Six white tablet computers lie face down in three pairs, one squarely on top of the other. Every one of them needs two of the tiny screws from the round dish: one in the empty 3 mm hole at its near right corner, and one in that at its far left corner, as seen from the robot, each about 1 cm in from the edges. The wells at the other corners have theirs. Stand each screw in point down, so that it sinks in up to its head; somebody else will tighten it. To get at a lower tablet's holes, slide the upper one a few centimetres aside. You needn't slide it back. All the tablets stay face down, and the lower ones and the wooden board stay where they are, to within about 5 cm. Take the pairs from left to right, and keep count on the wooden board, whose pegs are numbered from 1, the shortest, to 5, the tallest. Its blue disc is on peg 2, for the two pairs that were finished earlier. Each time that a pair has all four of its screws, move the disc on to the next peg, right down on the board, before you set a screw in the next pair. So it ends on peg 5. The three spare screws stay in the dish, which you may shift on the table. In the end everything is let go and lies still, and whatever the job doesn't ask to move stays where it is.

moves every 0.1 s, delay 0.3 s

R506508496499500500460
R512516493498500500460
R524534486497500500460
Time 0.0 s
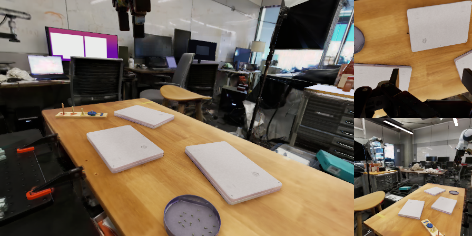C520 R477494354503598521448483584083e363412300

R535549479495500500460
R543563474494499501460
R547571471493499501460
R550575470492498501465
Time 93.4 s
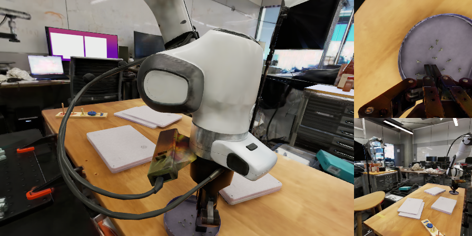C520 R520580314499600500506500600002e446429336

R503491499
R504490499
R505486499
R505481499
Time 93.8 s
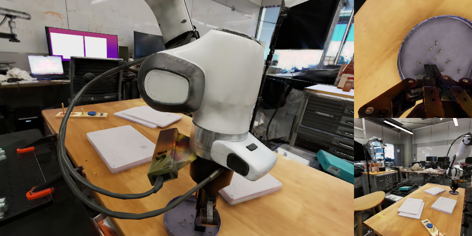C520 R519580314498600500506500600002e446429336

R501475513500505501498
R496470528500511504498
R489472552501519509497
R485475570501524513497
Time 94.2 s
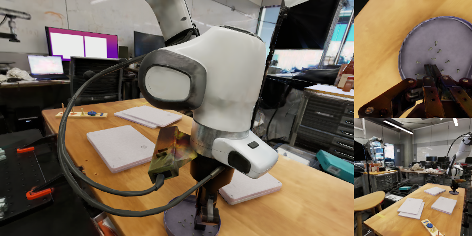C520 R519578314497600501506500600002e445427337

R483482581502528515498
R483487583503530516497
R483491583505531516497
R484494584507532516497
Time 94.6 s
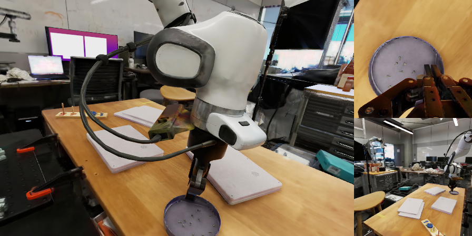C520 R513571333483598506525499597002e441425341

R486497585509533515497
R487500586510533515497
R487503587511533515497
R487505587512533514498
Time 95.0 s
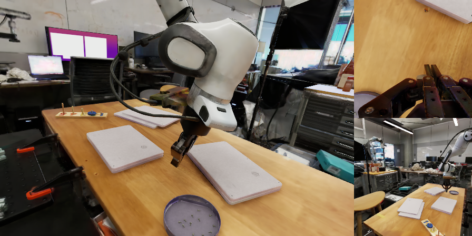C520 R504569359469593520552499585002e439425346

R487505587513533513497
R486505587513533513497
R485505585514533512498
R484506583515533511498
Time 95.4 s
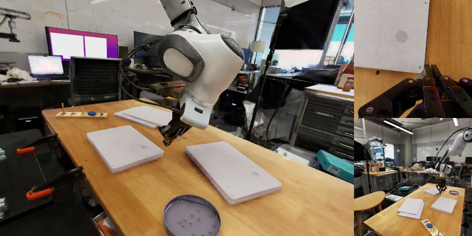C520 R497569387465583543576498565002e440426349

R486508573513531508498
R487509564511529506497
R491509548509524504498
R494509536507520502498
